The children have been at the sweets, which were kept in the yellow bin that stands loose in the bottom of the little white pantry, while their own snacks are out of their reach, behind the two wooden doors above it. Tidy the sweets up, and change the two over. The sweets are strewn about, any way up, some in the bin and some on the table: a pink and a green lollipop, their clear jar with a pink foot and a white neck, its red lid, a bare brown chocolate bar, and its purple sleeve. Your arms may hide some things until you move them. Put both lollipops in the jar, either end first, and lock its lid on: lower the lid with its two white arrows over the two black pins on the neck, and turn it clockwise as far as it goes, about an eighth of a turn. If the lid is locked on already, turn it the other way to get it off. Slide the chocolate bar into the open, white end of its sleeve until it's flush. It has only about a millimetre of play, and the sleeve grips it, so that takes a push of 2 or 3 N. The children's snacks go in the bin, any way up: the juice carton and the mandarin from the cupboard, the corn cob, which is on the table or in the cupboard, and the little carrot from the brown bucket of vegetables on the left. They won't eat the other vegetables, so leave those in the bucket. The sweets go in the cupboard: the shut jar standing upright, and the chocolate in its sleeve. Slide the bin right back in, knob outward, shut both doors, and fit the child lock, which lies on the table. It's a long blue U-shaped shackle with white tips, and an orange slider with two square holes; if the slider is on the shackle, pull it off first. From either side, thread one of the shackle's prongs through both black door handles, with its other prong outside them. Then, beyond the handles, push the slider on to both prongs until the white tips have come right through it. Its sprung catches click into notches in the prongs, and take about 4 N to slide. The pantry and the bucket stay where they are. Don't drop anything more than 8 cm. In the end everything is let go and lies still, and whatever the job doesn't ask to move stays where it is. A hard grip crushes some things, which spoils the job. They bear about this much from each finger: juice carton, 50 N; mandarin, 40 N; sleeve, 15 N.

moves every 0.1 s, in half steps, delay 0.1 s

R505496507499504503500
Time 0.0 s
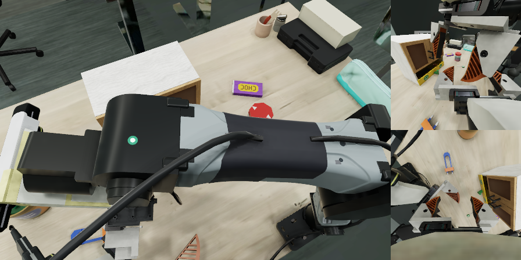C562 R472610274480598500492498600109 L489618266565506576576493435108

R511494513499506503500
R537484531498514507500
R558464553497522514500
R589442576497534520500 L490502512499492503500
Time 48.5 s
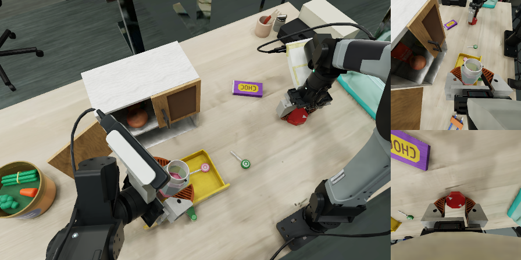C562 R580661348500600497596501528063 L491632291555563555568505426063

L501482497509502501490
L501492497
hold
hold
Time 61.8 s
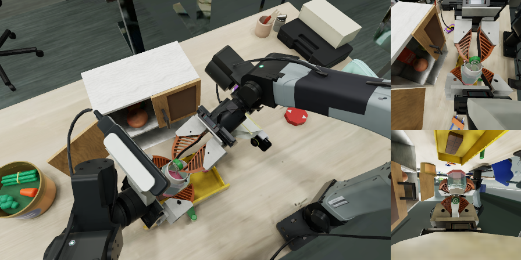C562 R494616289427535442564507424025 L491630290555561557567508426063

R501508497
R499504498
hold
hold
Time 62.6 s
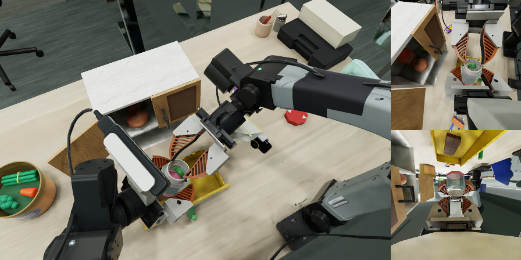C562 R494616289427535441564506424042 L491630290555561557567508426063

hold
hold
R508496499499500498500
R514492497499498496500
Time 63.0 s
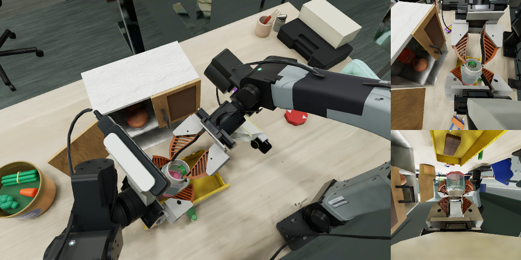C562 R494616289427535441564506424043 L491630290555561557567508426063

R518480504503496501500
R517464517512496509500
R514456538540490528500
R514458550564486543500
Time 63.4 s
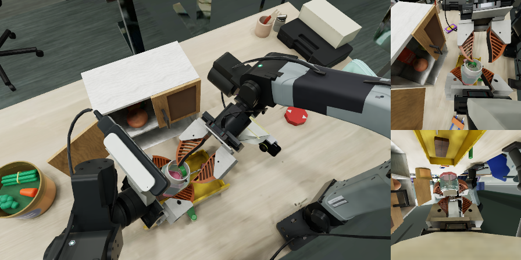C562 R498615288430536439566501425043 L491630290555561557567508426063

R521478556597474556500
R529494556621464564500
R536504553637448565500
R544516546643438559500
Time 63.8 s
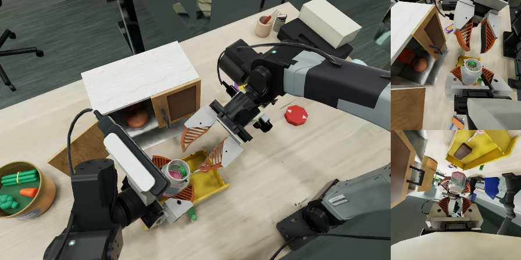C562 R502616296428545447569555453043 L491630290555561557567508426063

R545530541643426548500
R545532541644418543500
R546536539639410537500
R544534544636404535500
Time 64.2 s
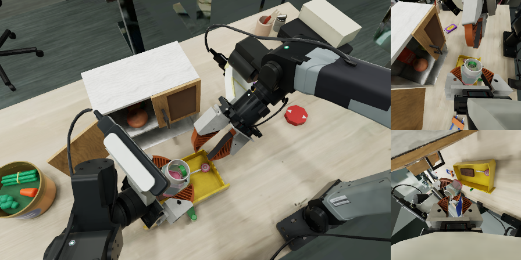C562 R508623301437562453559577522043 L491630290555561557567508426063

R544534544633396532500
R544532546630392529500
R544536546626388524500
R545540543623386521500
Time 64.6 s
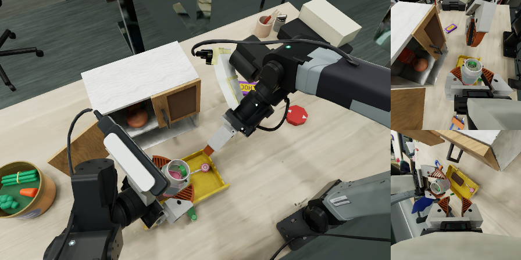C562 R512629307448578465520551583043 L491630290555561557567508426063

R542548540612390515500
R541552536602394510500
R529556528580416505500
R516558515560434501500
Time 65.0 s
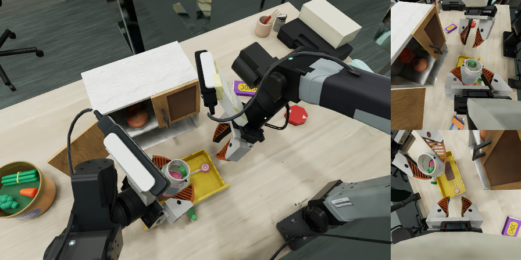C562 R515638311456587479474510596043 L491630290555561557567508426063

R502552499536460500500
R492548490518480498500
R497536486507492495500
R505530483499496492500
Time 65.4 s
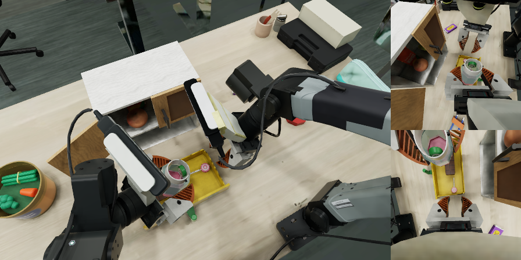C562 R514646309458589482461501592043 L491630290555561557567508426063

R506518494500500494500
R504508501
R504502505
R502500506
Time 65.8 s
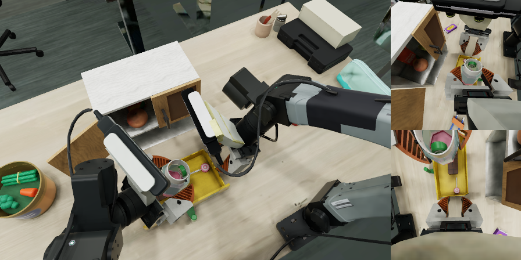C562 R514648307460589480461502592043 L491630290555561557567508426063

R502500506
R502500506
R501500504
hold
hold
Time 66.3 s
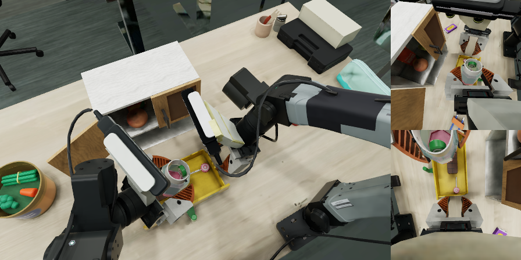C562 R514648308460590482461502592043 L491630290555561557567508426063

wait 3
R496498499501498502500
R491498499
R488498496501494502500
R483498494501492502500
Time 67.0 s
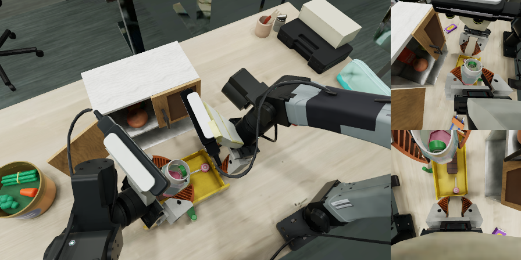C562 R514648308460590482460501592043 L491630290555561557567508426063

R483498495501494502500
R484500497500494500500
R487498500
R491498503
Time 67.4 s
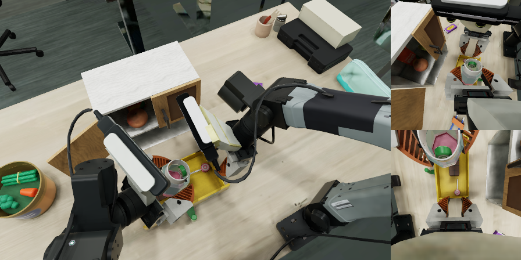C562 R512648306461590480457501590043 L491630290555561557567508426063

R490494508
R491494510
R491494510
R491494510
R491492510
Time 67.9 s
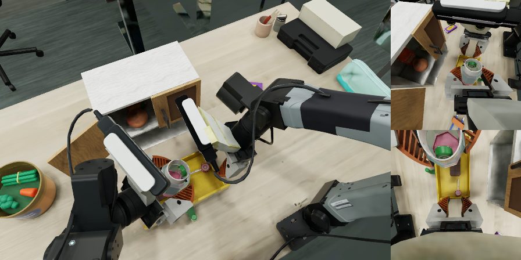C562 R512649306462590480457502590043 L491630290555561557567508426063

R492492507
R497494503
hold
hold
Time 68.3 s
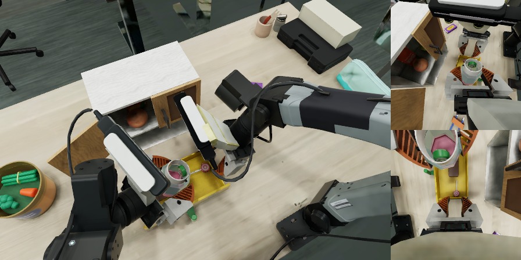C562 R511648307461590481457501590043 L491630290555561557567508426063

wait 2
R498502501
R496504501
R497506499
R497508497
R497506497
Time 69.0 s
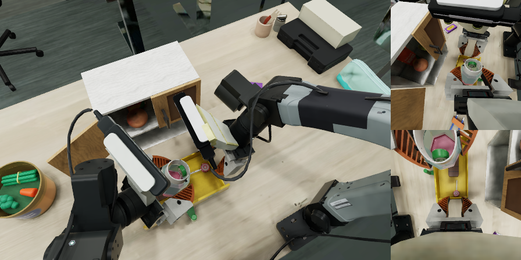C562 R511648307461590480457501590043 L491630290555561557567508426063

R499506498
R501506497
R501506497
R501506497
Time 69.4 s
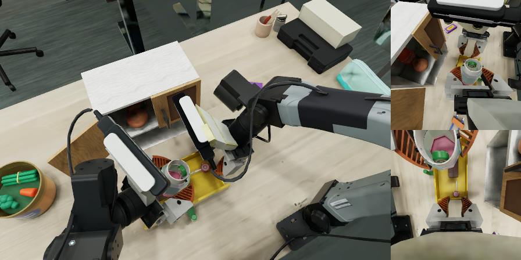C562 R510648307460590481457500590043 L491630290555561557567508426063

R503506497
R504506494
R504506494
R505506496
R505506496
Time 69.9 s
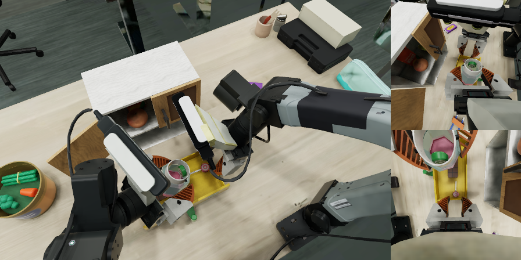C562 R510648307461590481457500590043 L491630290555561557567508426063

R503504497
R504502499
hold
hold
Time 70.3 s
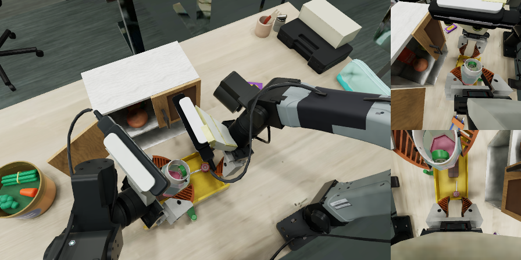C562 R510649307461590481457501590043 L491630290555561557567508426063

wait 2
R494506502501500502500
R487510505503500503500
R481522501
R480534492500498500500
R484542485497496497500
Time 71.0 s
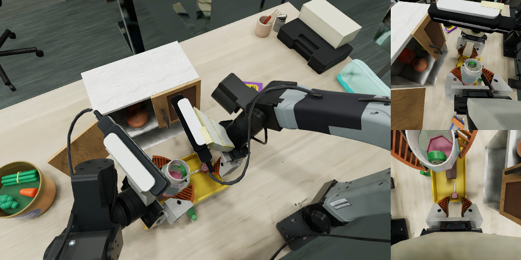C562 R507652307459589483456497590043 L491630290555561557567508426063

R487542481496498495500
R492532484
R501530485495500493500
R507524489495502491500
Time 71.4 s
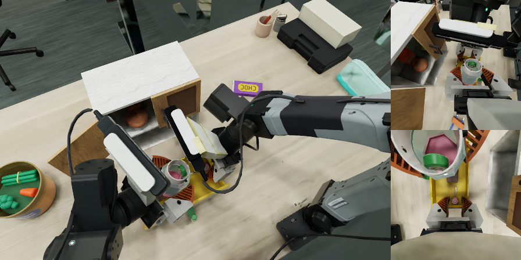C562 R504656305459589481454498589043 L491630290555561557567508426063

R510524492495502491500
R511520496497504492500
R512518498497504492500
R512518498497504492500
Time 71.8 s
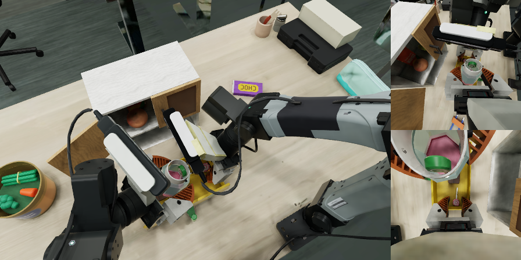C562 R504657304459589479453498588043 L491630290555561557567508426063

R513518500497504492500
R513518500497504492500
R513518500499504492500
R513516500499504492500
R513514502499504492500
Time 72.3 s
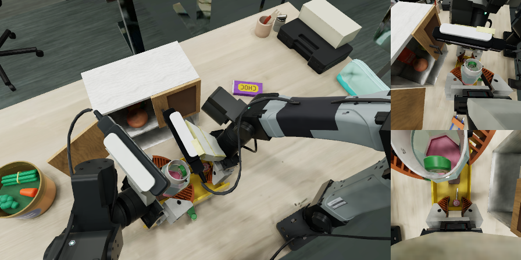C562 R504657303459589479453499588043 L491630290555561557567508426063

R513514502499504492500
R513512500499502492500
R513512500499502492500
R511510500500502494500
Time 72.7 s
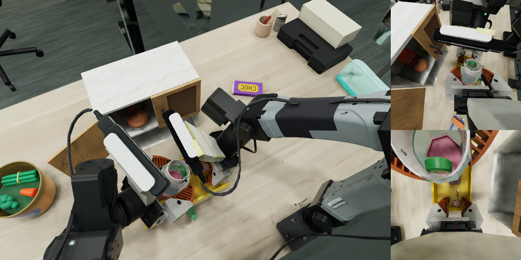C562 R503657303459589478452499588043 L491630290555561557567508426063

R511510502500502494500
R513510502500502494500
R511510502500502494500
R511510502500502494500
R513510502500502494500
R513510502500502494500
R511510500500502494500
R511510502500502494500
R512510504500502494500
R512510509500504494494
R509512514500504494494
R511512517500504494493
R509506524502506493500
R506500528503506497500
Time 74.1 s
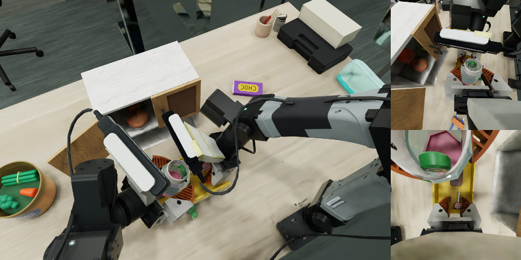C562 R504659303461589477453502588034 L491630290555561557567508426063

R501496527506504498500
R501496527506504498500
R501496525506504498500
R501496525506504498500
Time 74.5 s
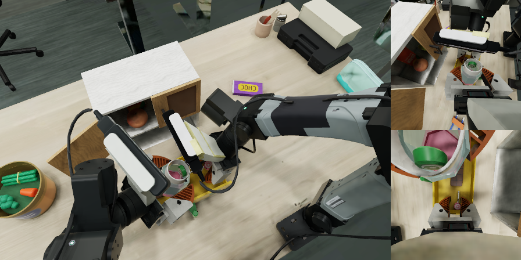C562 R504659303460589476453503588034 L491630290555561557567508426063

R501496525506504498500
R503496525506504498500
R503496525506504498500
R503496525506504498500
R503496525506504498500
R503496525506504498500
R503496525506504498500
R503496525506504498500
R503496525506504498500
R502496523506504498500
R502496523506504498500
R499496522506504498500
R497494516
R495494510504502501500
R493494505
R492494501
R490494497503502501500
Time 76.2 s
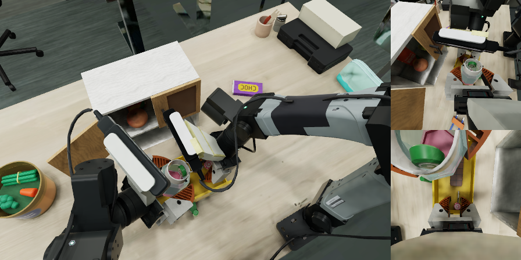C562 R504659304460589477454503589034 L491630290555561557567508426063

R492494495
R492494495
R493496492
R494496494503496503500
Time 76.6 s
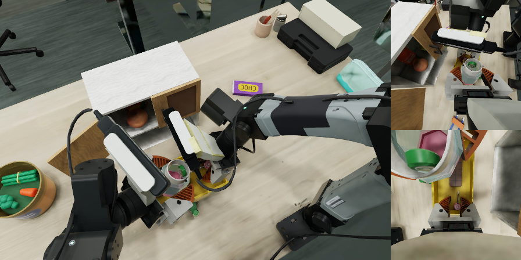C562 R504659304460589478457504590034 L491630290555561557567508426063

R495496493503496503500
R495496493503494503500
R495496493503494503500
R495496493505494502500
R495496493505494502500
R495496493503494503500
R495496493503494503500
R495496493503494503500
R495496493504494505500
R495496493504494505500
R495496493503494503500
R495496493503494503500
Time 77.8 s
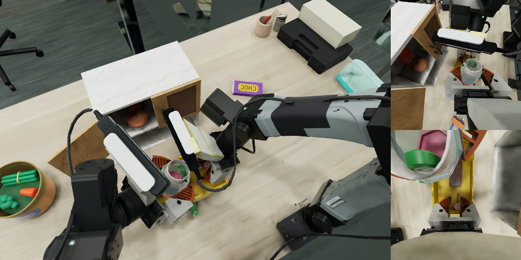C562 R504659304460589478457503590034 L491630290555561557567508426063

R495496493503494503500
R495496493503494503466
R495496493503494503466
R496496489501494504488
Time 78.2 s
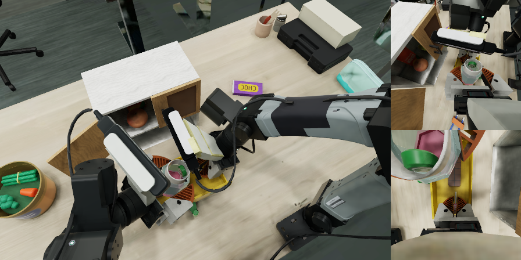C562 R504659305460589479457502590003 L491630290555561557567508426063

R495492487501494504500
R498494488501494502500
R496494489501494502500
R500490483498494501497
R505488479497494499497
R509470478497494499497
R515454476497494499497
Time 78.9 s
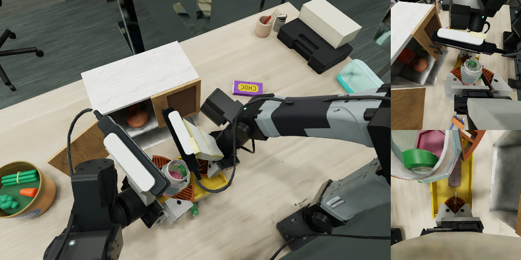C562 R505659303462590478457504590003 L491630290555561557567508426063

R510432488501494504497
R496410508507494514497
R473404525513494523497
R456408537517494530497
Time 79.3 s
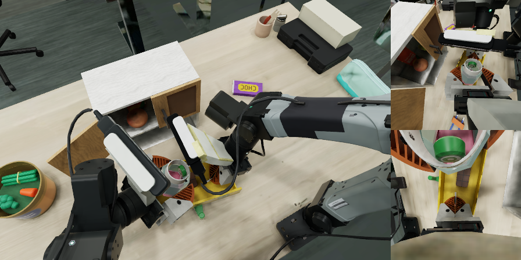C562 R512655299470592473457512589003 L491630290555561557567508426063

R459428532515496529497
R465440521511494524497
R467446514510494522497
R467448514510494522497
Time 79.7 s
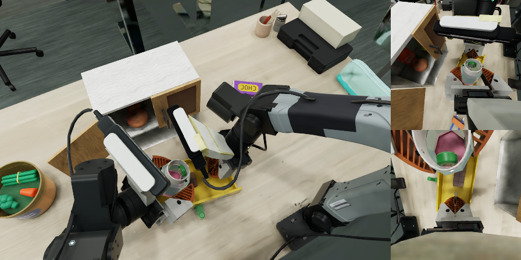C562 R511652301468591475457509590003 L491630290555561557567508426063

R467448514510494522497
R465446515510494522497
R468454512507494519497
R478470504503496514497
R490488497498498507497
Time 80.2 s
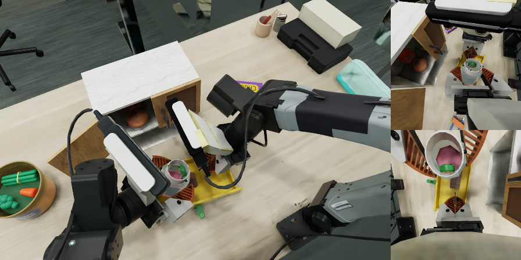C562 R507646303461590479455501589003 L491630290555561557567508426063

R497496497
hold
hold
hold
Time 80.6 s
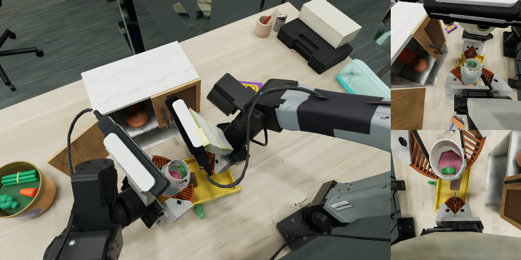C562 R507646302460589478454502589003 L491630290555561557567508426063

hold
R511502502502500499497
R521502505502498499497
R547506513
R569512515499500496497
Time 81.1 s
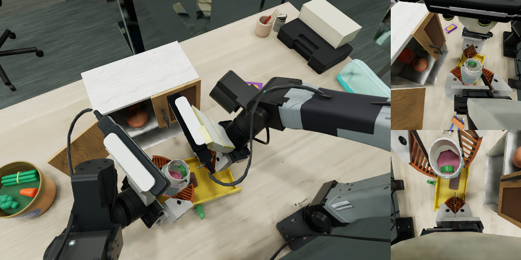C562 R510644306458589480456499590003 L491630290555561557567508426063

R591518522499504496497
R600524523497504497497
R599528526499504496497
R591530527499502498497
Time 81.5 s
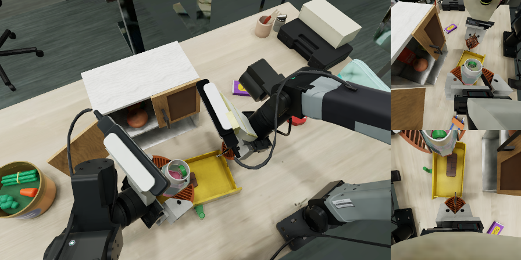C562 R526645314457589485464499593003 L491630290555561557567508426063

R575540519500500500497
R563548515500500500497
R546560503
R534568494490496497497
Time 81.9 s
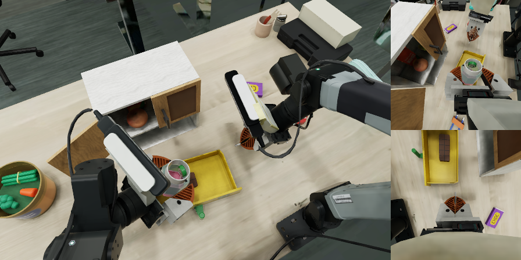C562 R535648321455589491468493594003 L491630290555561557567508426063

R525568480485496495497
R520562474485498495497
R514550469485498495497
R512546468485500495497
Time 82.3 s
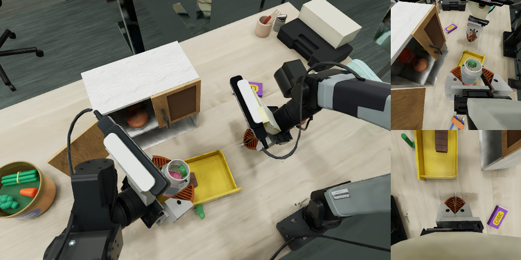C562 R537655322455589490467494594003 L491630290555561557567508426063

R509540467483500495497
R511536466483500495497
R509530467485500495497
R508528469486500497497
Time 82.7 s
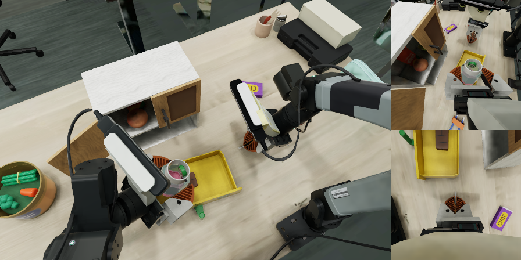C562 R537657321456589489467496594003 L491630290555561557567508426063

R509526471486500497497
R507526472486500497497
R507526472488500496497
R506520476490500497497
